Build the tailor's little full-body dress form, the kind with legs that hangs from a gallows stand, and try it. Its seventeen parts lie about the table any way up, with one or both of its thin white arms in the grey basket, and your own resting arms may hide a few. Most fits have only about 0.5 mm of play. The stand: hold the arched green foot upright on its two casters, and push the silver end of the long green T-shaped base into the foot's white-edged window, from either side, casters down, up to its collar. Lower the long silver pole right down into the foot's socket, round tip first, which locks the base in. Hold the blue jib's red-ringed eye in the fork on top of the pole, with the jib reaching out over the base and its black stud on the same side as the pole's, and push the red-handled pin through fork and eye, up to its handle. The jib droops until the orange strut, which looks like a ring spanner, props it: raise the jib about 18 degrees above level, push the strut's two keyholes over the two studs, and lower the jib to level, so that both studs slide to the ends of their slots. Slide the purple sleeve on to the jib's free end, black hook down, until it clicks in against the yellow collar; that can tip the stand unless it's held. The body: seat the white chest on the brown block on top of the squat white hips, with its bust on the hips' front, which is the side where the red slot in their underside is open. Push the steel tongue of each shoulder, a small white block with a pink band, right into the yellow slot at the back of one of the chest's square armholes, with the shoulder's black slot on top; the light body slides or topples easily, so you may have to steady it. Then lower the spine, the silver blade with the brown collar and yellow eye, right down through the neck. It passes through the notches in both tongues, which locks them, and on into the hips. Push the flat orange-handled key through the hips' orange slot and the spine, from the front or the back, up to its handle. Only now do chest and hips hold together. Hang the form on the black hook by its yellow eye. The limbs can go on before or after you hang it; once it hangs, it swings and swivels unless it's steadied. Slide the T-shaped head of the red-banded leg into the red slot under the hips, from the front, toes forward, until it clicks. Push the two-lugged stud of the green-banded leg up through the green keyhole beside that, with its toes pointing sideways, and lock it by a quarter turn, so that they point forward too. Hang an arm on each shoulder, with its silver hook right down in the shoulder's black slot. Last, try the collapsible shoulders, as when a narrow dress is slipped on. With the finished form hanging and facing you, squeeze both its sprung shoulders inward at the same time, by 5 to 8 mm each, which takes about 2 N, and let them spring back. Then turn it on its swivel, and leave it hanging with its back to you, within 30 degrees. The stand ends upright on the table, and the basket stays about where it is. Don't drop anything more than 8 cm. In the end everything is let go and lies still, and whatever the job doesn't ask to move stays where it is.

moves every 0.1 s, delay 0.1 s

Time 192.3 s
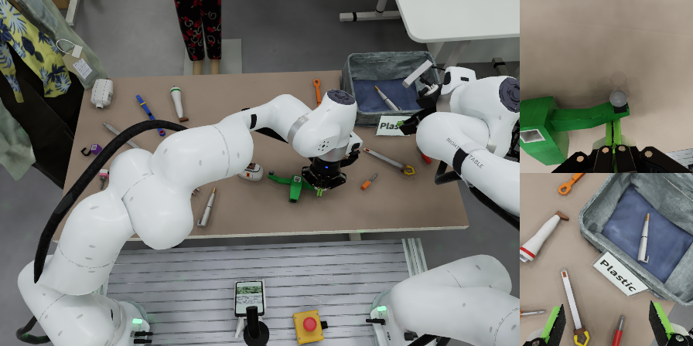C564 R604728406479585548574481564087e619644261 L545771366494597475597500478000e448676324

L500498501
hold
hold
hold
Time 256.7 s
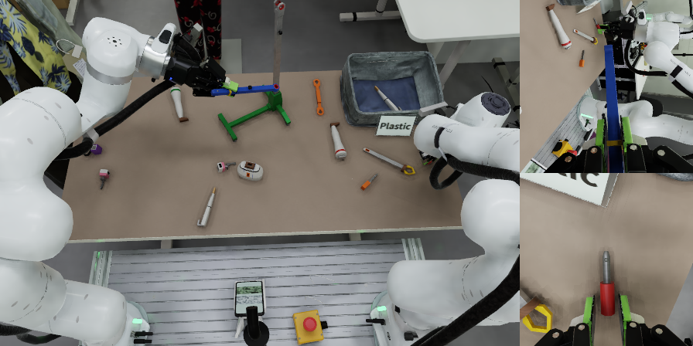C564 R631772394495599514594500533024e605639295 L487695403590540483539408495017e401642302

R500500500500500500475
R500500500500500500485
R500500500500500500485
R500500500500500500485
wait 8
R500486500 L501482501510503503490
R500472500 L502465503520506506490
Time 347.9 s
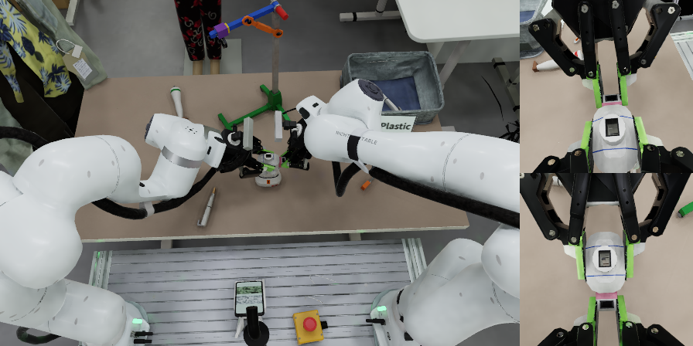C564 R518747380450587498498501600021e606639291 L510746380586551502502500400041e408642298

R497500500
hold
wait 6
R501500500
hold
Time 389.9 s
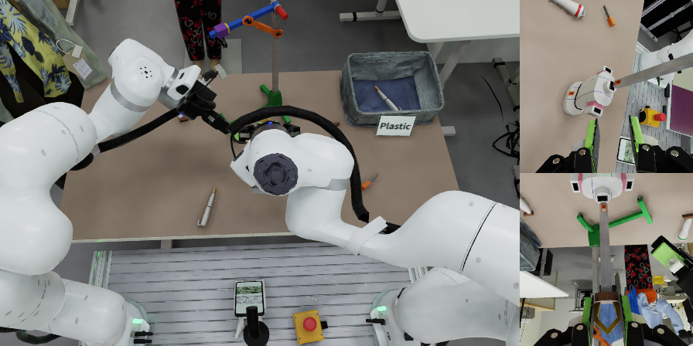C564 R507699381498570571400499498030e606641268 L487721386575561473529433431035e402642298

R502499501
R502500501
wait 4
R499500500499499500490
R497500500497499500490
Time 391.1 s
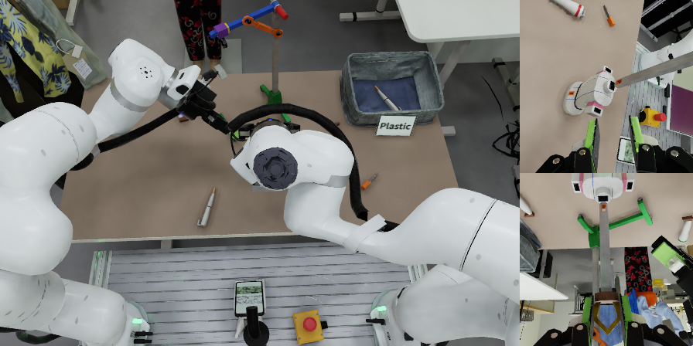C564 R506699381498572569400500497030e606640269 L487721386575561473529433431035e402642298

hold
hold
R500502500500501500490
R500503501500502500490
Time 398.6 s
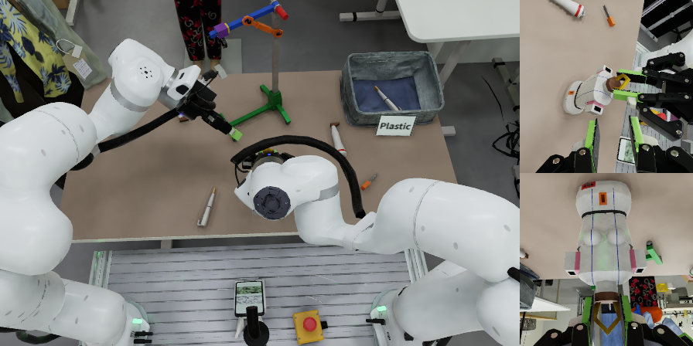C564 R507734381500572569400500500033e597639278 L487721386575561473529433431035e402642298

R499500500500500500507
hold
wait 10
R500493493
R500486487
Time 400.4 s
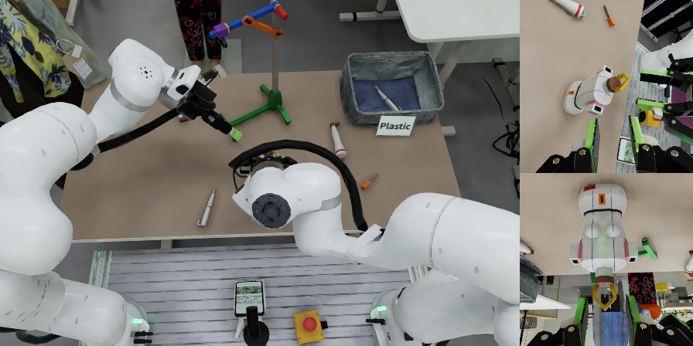C564 R506726374500572569400500500040e602640272 L487721386575561473529433431035e402642298

R501495496500499500488
R501498499
hold
hold
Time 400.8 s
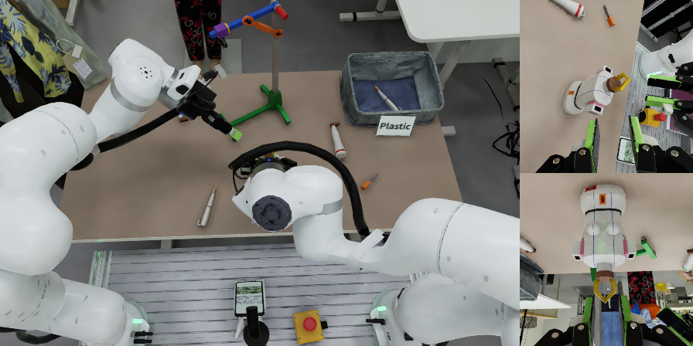C564 R507725373500572569400500499028e604640271 L487721386575561473529433431035e402642298

R501500500500501500500e501500499
R503500500500503502500e502500499
R505499500500505504500e503501497
R507499500501507506500e504501495
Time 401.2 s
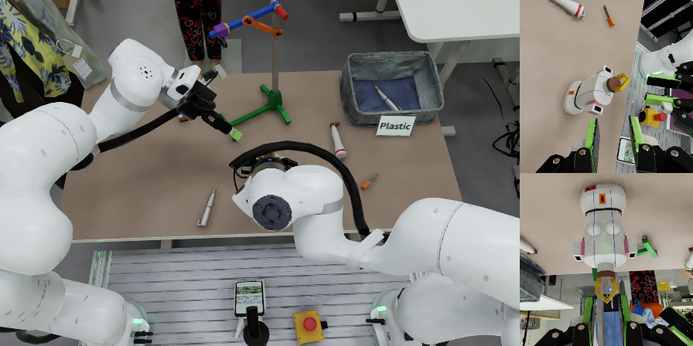C564 R507725373500572569400497503028e604640270 L487721386575561473529433431035e402642298

R510499499501510508500e504501494
R512500500501513510500e504502493
R513499501501514511500e505502493
R514499500502516512500e505502492
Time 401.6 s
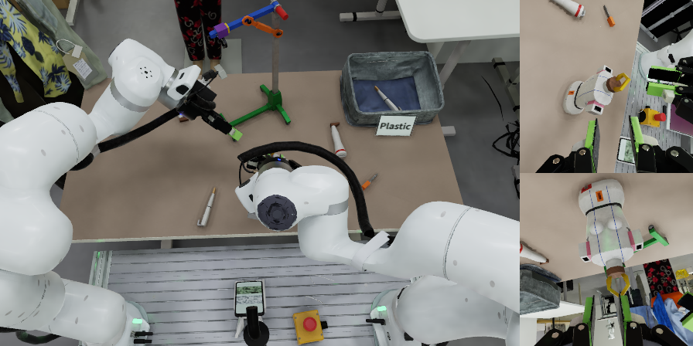C564 R512724374502571570404482521028e606641268 L487721386575561473529433431035e402642298

R516499500502517514500e506502491
R517499500503518515500e506503490
R518500500503519516500e506503490
R518500500503520516500e506503490
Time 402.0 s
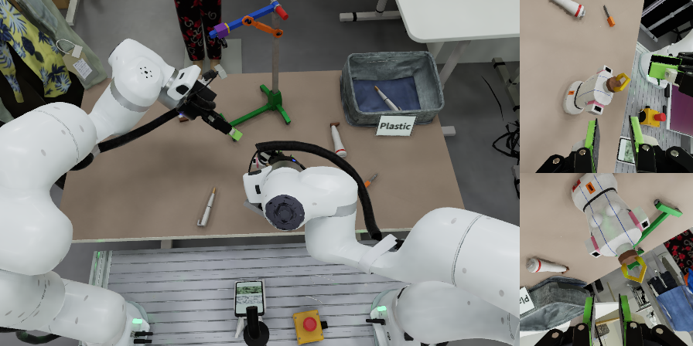C564 R519724374505570571420461545028e609642264 L487721386575561473529433431035e402642298

R519499500503520516500e506503490
R519499500504521517500e506504489
R519501498504521517500e506504489
R519501498504521517500e506504489
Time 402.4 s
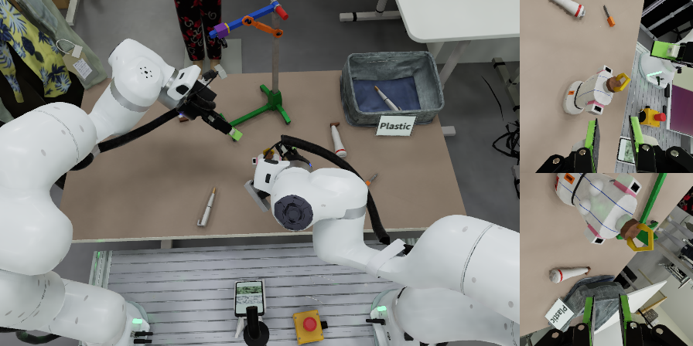C564 R528724374510569572450441564028e611643260 L487721386575561473529433431035e402642298

R519500499505520517500e506505489
R519500499505520517500e506505489
R518501498505519516500e506505490
R517501499505518515500e505504491
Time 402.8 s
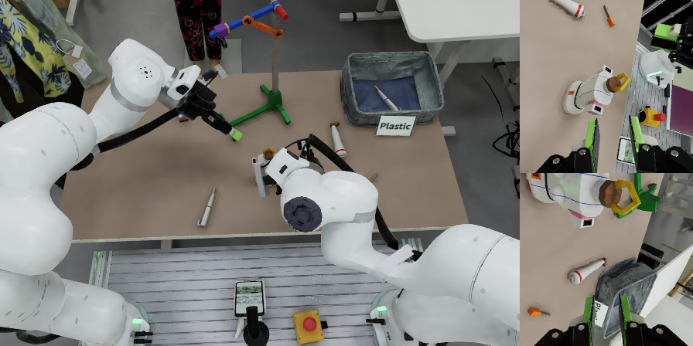C564 R535724374514567572488428569028e614645256 L487721386575561473529433431035e402642298

R516501498504517514500e505504492
R515501498504516513500e504504492
R513500498504514512500e504504492
R511501498504512510500e503504493
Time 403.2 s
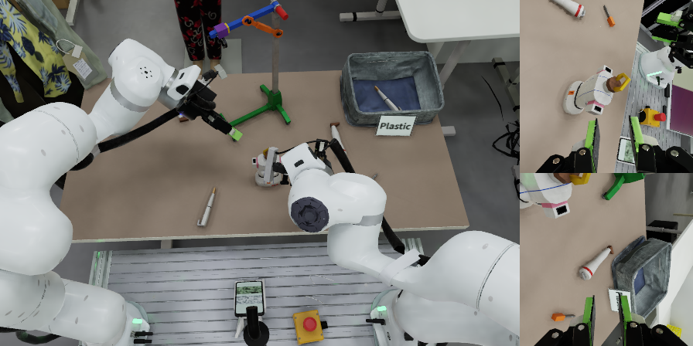C564 R541725373518567572520425564028e615647253 L487721386575561473529433431035e402642298

R510501499503510509500e502503494
R508501499502508507500e502502496
R506501499502506505500e501502497
R503501499501504503500e500501498
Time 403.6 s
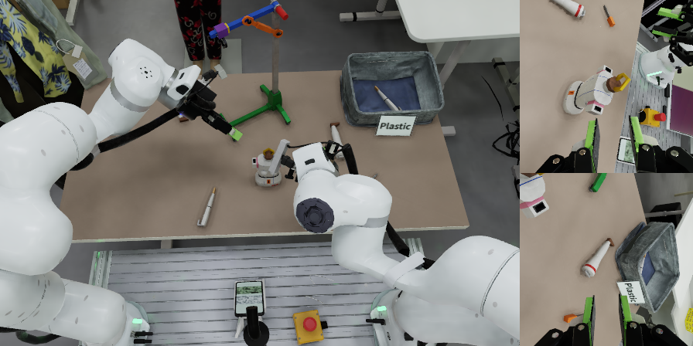C564 R545725373519566572536427558028e616648251 L487721386575561473529433431035e402642298

Re500501499
hold
hold
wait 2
R501500499e500500499
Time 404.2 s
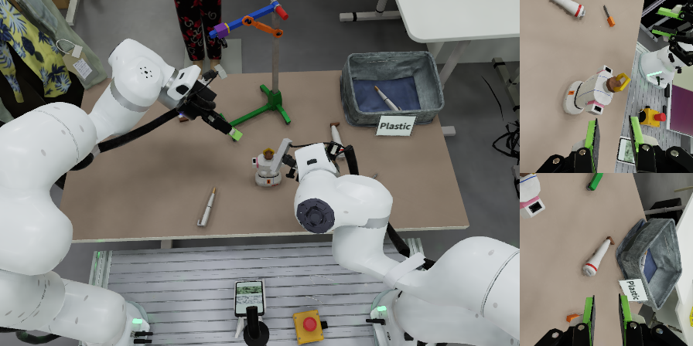C564 R545725373520566572537427557028e616648251 L487721386575561473529433431035e402642298

R502502500500503502500e500500500
R504504500501505504500e499499501
R505507500501507505500e498499502
R506510499501509507500e498498503
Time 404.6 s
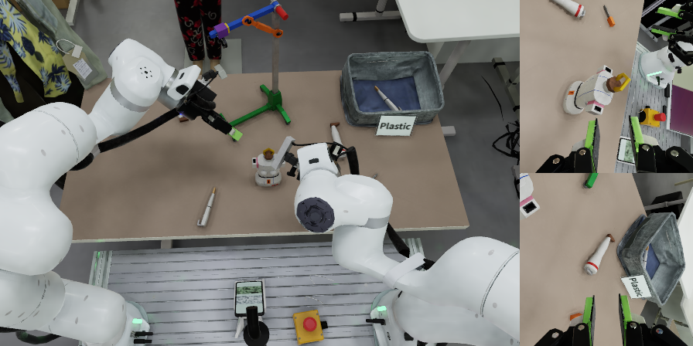C564 R546727373521567571545428553028e616648251 L487721386575561473529433431035e402642298

R507511500501511508500e497497505
R508512499501513510500e497497505
R509513499502515511500e497497506
R510515498502517511500e497497506
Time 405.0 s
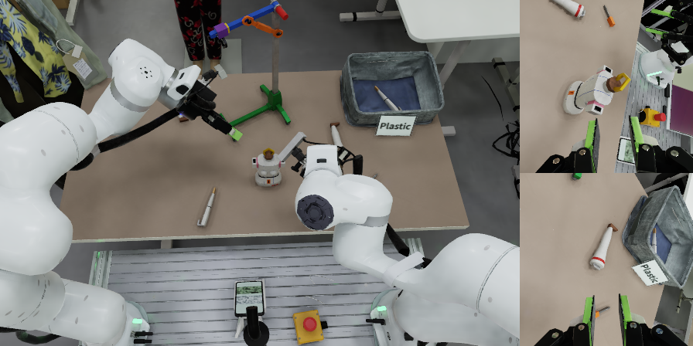C564 R550731372525569568565436541028e615647253 L487721386575561473529433431034e402642298

R510516498503518511500e496496507
R511516498503519512500e496496507
R512516497504519513500e497497506
R513517496504520512500e498497506
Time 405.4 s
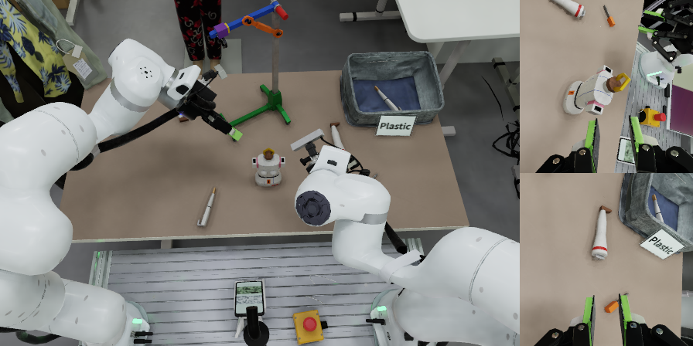C564 R555738371531571563584449516028e613645255 L487721386575561473529433431035e402642298

R512518496505521512500e497496508
R512517496505521512500e496496509
R512516495505521512500e497497507
R513516494505521511500e497497506
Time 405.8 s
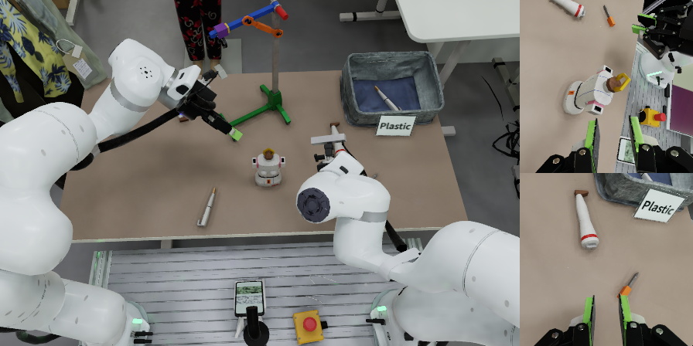C564 R560745370537573557593466483028e612644257 L487721386575561473529433431035e402642298

R512516494505520510500e496497508
R511515495506520509500e496497508
R511514495506519509500e496497507
R510513495506518508500e496497507
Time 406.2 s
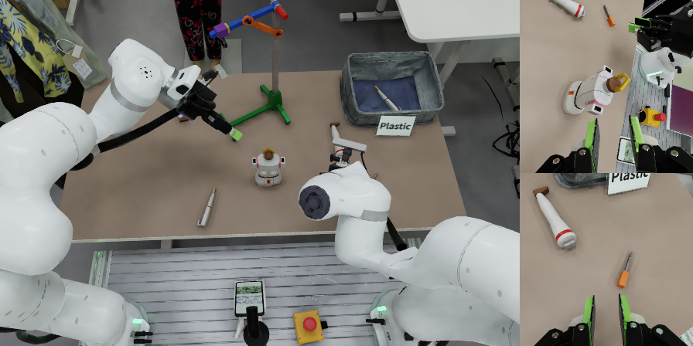C564 R565751367543575551587482453028e610643260 L487721386575561473529433431035e402642298

R510512495505516507500e497498506
R509511495504515506500e497498506
R507510495504513505500e498498506
R506508496504511504500e498498505
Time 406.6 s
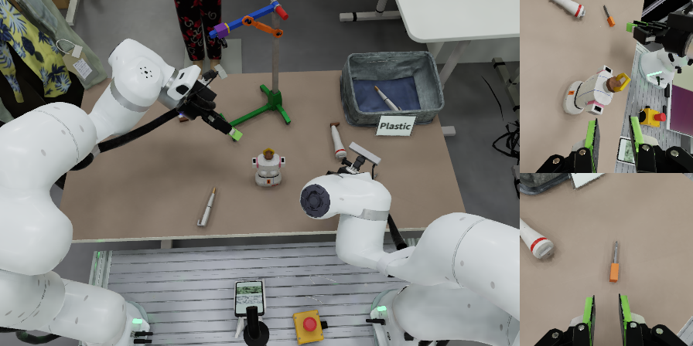C564 R569755366546576545574494433028e609643261 L487721386575561473529433431035e402642298

R505506497503509503500e499499504
R504504498502506502500e499499503
R502503499501503501500e500499503
R500502500e500500502
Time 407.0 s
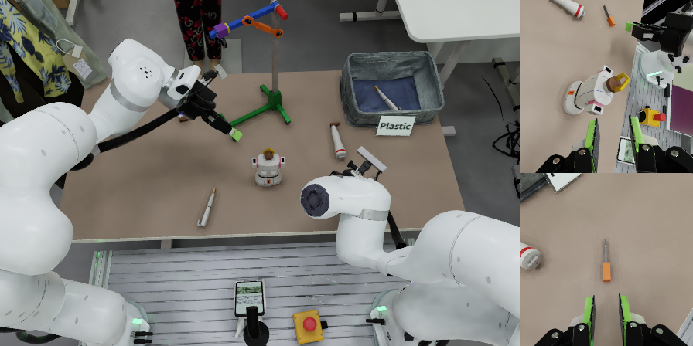C564 R570757365548576544568499426028e609642262 L487721386575561473529433431035e402642298

hold
hold
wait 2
L502506496506503495530
L504513492511505490530
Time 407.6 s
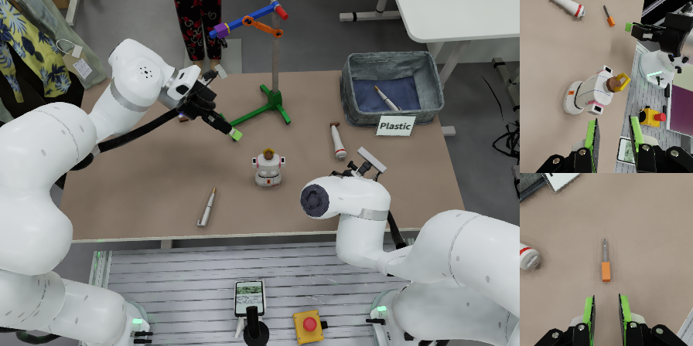C564 R570757365548576544568499426028e608642263 L487722386576560473525435428037e402642297

L503524487516505486527
L501529485521505485518
L501535488523503486509
L502539492524503488500
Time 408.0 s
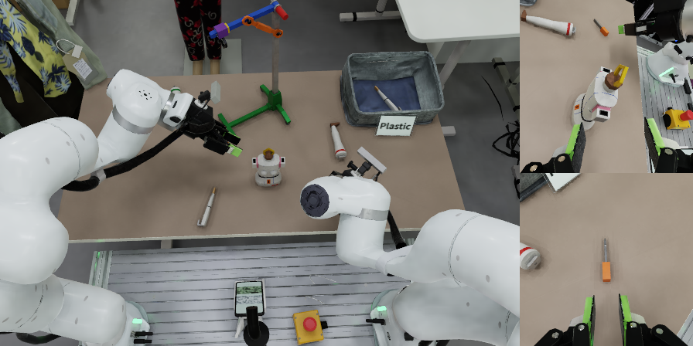C564 R570757365548576544568499426028e608642263 L488734380585550483508457410065e402641296

L504546499524502492500
L505550503523501495500
L503546502519501499500
L500539500515501501500
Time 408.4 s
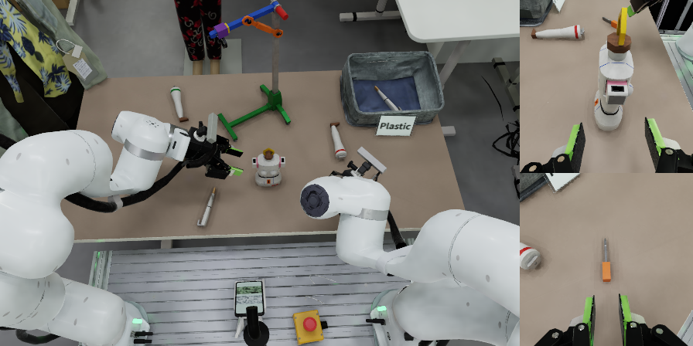C564 R570757365548576544568499426028e608642263 L489754380588548497502488401065e404642299

L498526501511501501500
L499521499508500501500
L500510500504500501500
L501502500
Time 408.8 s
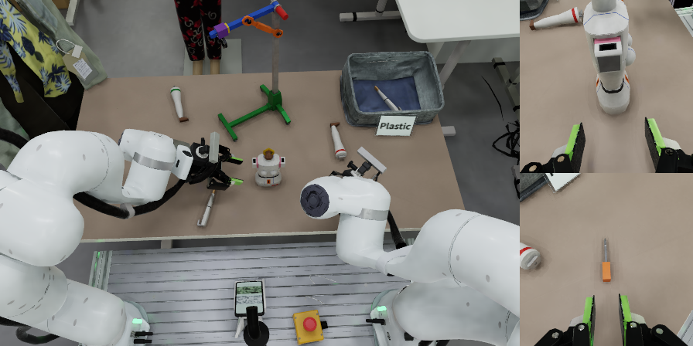C564 R570757365548576544568499426028e608642263 L488763380587550502502500400065e406643303

hold
hold
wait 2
R506508504 L510505500
R511517509500500501500 L519510499
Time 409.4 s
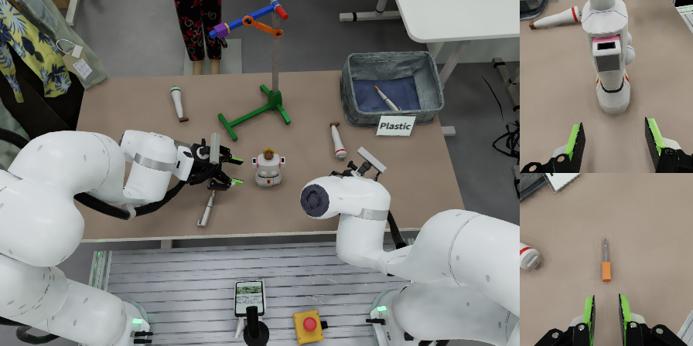C564 R571758365548576544568499426028e607642264 L489763380587550501502500400064e407644305

R515523512 L526514500500499499500
R514521513 L526514501
R512518512 L523512501
R511518511 L522512501
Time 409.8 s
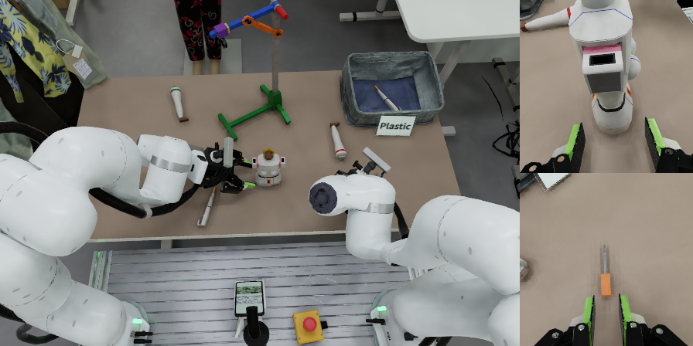C564 R577767370548577543568500426028e603640270 L499769379587549502502500400064e410647310

R509514509 L517509501
R507510507 L512507502
R503504504 L506503501
L502502500
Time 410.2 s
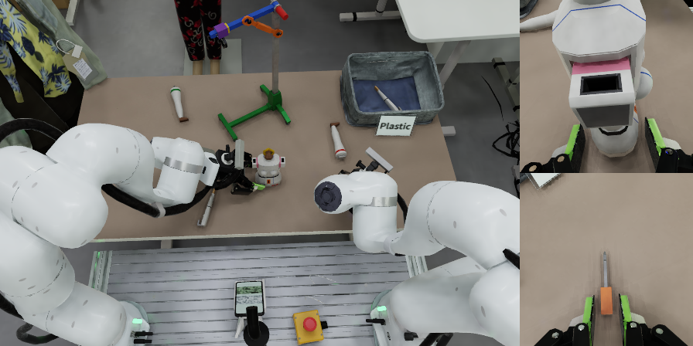C564 R579772373547577543568500426028e600639276 L505771380587549502502500400064e413649314

R500498501501499500471 L500501500501500500460
R500499500501499500471 L500501500501500500460
R501499499500500500475 L500500500500499500460
R501499500500500500485 L501500500500499500460
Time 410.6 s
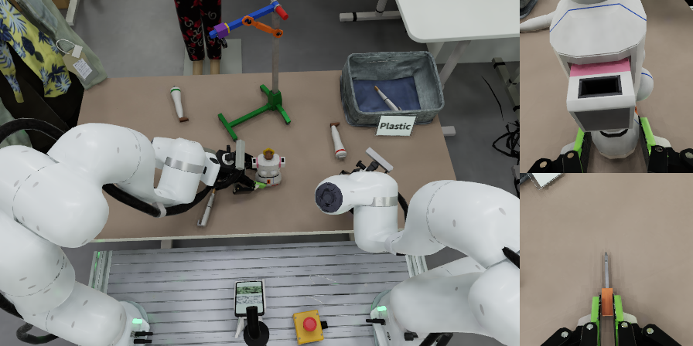C564 R579772373547576544568500427013e599639276 L505771380587549502502500400050e413649314

R500499500500500500488 L500500500500500500460
R500500500500500500488 L500500500500500500460
R500500500500500500488 L500500500500500500460
hold
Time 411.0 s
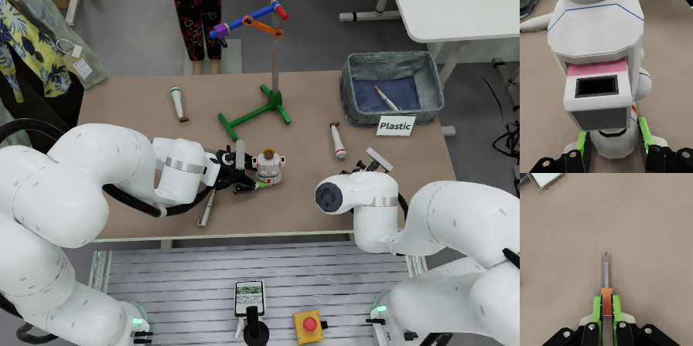C564 R579772373547576544568500427012e601639274 L505771380587549502503501400048e413649314

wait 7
R500486500
R500472501
R499464508492493495490
R498470513484486490490
R497476520479483490490
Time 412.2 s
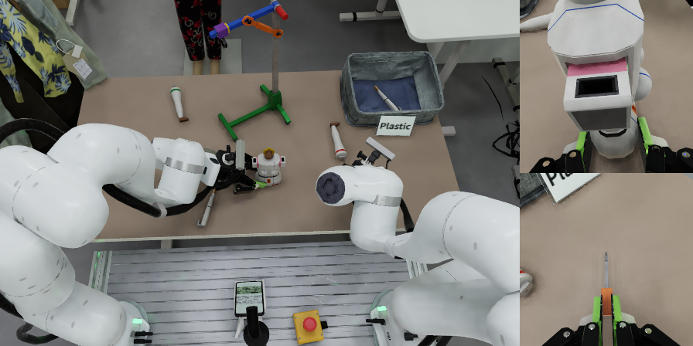C564 R579759376548577541576487436012e604640270 L505771380587549502503501400048e413649314

R496477521477481490490
R495478516476480492490
R494478515475480494490
R493479514475478496490 L501487500
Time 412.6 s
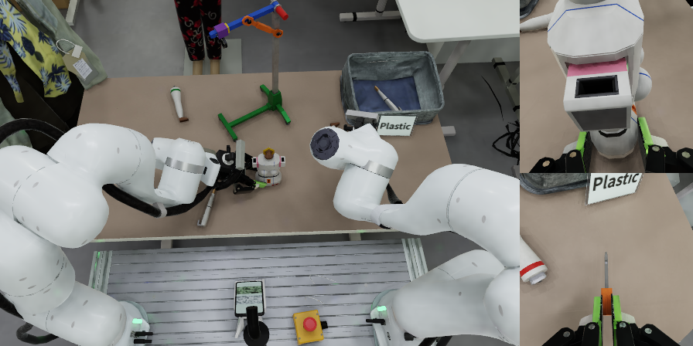C564 R577751383548582530586462466012e605639276 L505771380587549502503501400048e413648313

R493480514475477497490 L501474500
R491481511475476500490 L510459502503505498490
R490481510475475501490 L518456502505509496490
R489480510476473504490 L525458504506512495490
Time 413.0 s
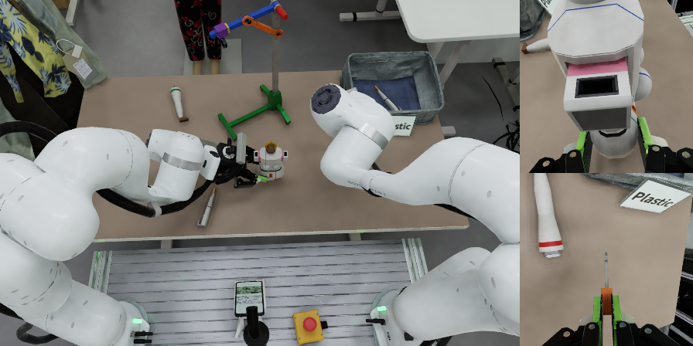C564 R573741388542590514587456522012e604638285 L509757380589546499496505400048e411646308

R488481508477473505490 L525458504508513495490
R487481507478472507490 L524455501508514495490
R486481507479471508490 L522454499508514496490
R484481507481470510490 L519455497508515497490
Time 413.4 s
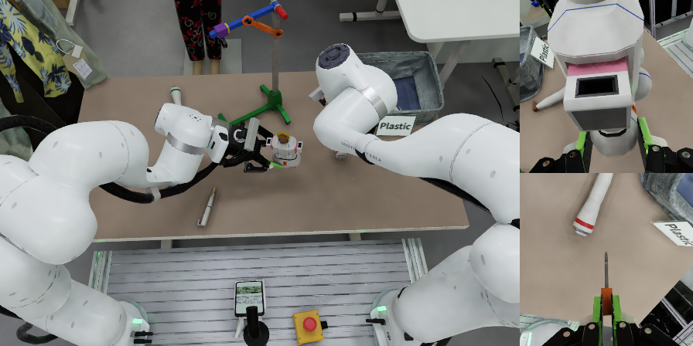C564 R568732391530595499569478569012e602639291 L519740381590541486476520405048e411645307

R484481506483470511490 L518454495509515497490
R484481505485470513490 L514457494509515498490
R483480505485470514490 L511459493509514499490
R483480506487470514490 L506469494506511500490
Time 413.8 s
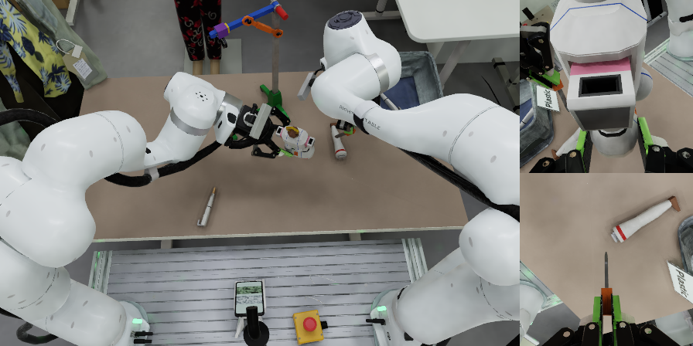C564 R561724393515598487529508595012e600639296 L526722379586542472457534416048e411645306

R483479506489469515490 L504476495504508501490
R483479504491469516490 L501489498502504501490
R484478503492469516490 L501495500
R483477504494469517490
